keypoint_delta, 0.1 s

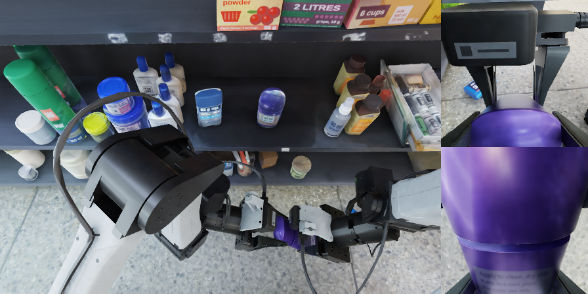R 187 618 149, -53 85 7, 14 1 99, 51. L 130 576 157, 97 23 -13, -14 2 -99, 51. Camera 554, 0 85 53, 100 0 0

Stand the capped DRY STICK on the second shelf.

R487489502484484543471483460 L501517490499517535487523453
